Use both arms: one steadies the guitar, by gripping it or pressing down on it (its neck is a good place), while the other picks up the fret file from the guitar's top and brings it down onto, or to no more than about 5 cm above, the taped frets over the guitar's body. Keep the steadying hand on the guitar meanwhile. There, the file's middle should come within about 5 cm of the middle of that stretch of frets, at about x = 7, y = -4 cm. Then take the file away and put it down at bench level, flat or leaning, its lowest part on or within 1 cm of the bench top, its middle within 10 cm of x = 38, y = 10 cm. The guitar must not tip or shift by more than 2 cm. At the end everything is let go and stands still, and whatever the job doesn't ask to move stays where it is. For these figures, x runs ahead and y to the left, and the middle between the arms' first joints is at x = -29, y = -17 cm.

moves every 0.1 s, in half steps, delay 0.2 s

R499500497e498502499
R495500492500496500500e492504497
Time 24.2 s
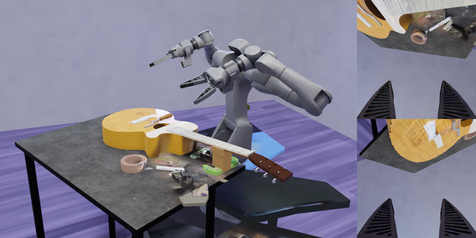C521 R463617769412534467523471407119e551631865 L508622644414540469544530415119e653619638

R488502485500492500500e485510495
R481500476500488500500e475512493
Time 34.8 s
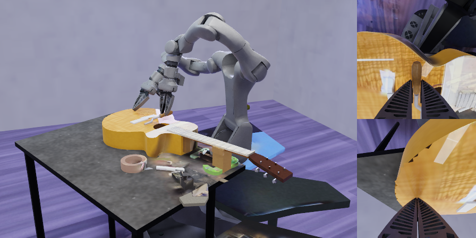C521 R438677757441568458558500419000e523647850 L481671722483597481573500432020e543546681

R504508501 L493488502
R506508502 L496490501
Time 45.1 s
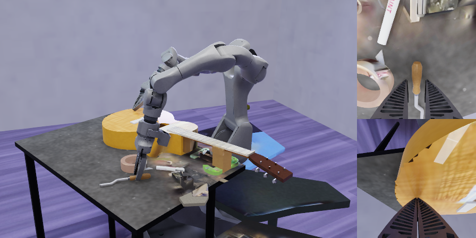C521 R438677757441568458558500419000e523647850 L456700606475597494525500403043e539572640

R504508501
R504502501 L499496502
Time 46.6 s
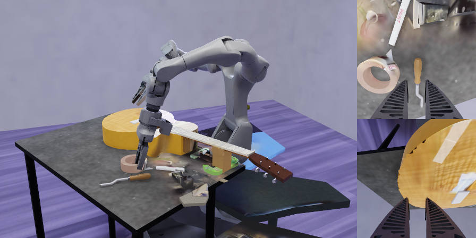C521 R440667758442570458559500419048e519639852 L459687608474597494525501403050e545565639

R503474503 L511470498e517488495
R501474504 L513472498
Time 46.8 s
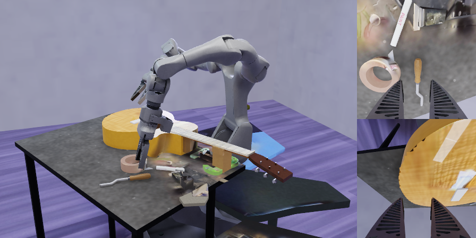C521 R441665758442569458559500419069e519638852 L459684608475597494525501403069e546564639

R499482504 L510484497
R499492502 L508496496
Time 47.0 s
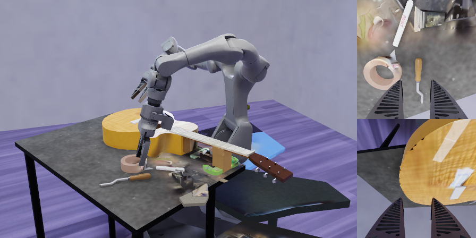C521 R441662758442570458559500419070e518636852 L460681608474596495525501403070e548563638

R499496502 L508502496
R500496500 L505502498
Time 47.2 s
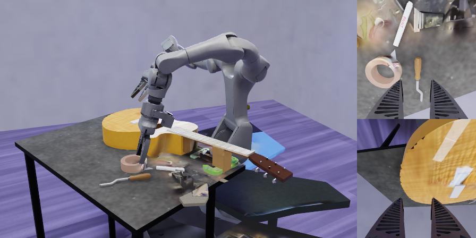C521 R441661758442570458559500419070e518635852 L460680608474596494525501403070e548562639

R500496500 L505502498
R500496500 L505504498
L505502498
hold
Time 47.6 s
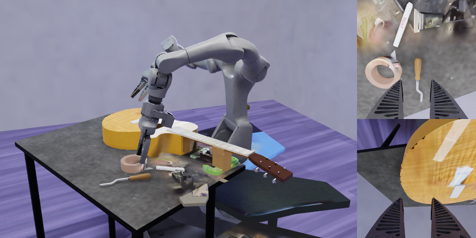C521 R441661759442570458559500419070e518635852 L461680608474596494525501403070e548562639

hold
hold
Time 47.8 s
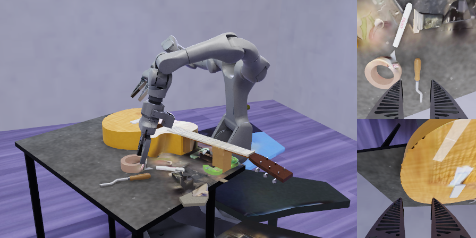C521 R441661759442570458559500419070e518635852 L461680608475597494525501403070e548562639

hold
hold
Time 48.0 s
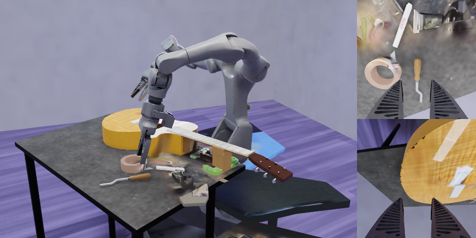C521 R441661759442569458559500419070e518635852 L461680608475597494525501403070e548562639

hold
hold
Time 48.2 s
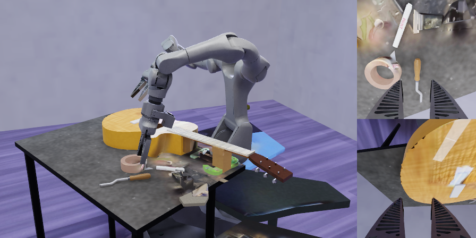C521 R441661759442569458559500419070e518635852 L461680608475597494525501403070e548562639

hold
hold
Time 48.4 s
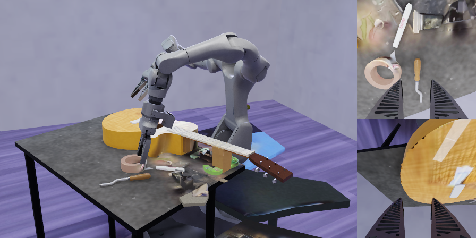C521 R441661759442569458559500419070e518635852 L461680608475597494525501403070e548562639

hold
hold
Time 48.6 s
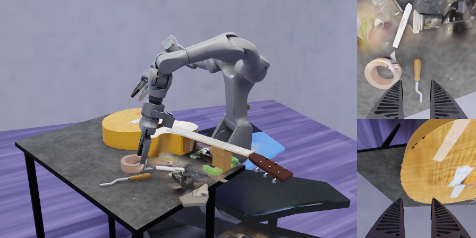C521 R441661759442569458559500419070e518635852 L461680608475597494525501403070e548562639

hold
hold
